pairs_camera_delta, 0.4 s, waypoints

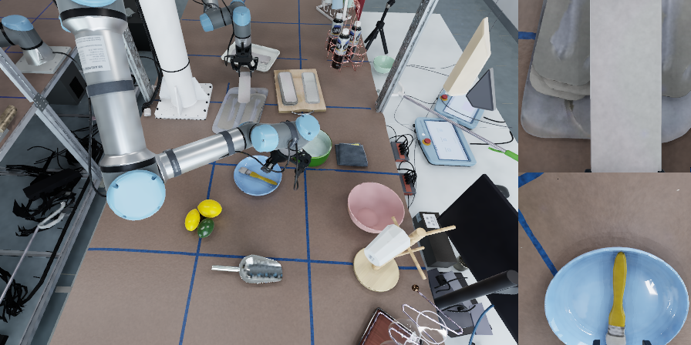R 29 -29 1095, -37 34 86, -47 73 -50, 40. L -74 -512 1480, 0 57 82, -100 0 0, 57. Camera 1007, 0 -56 -83

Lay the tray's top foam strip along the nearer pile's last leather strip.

R: position x=+0 y=+1 z=+0 rotation rx=+0.0 ry=+0.1 rz=+0.1 grip=-1 | L: position x=+7 y=+47 z=-26 rotation rx=+0.0 ry=+6.0 rz=+8.8 grip=-3
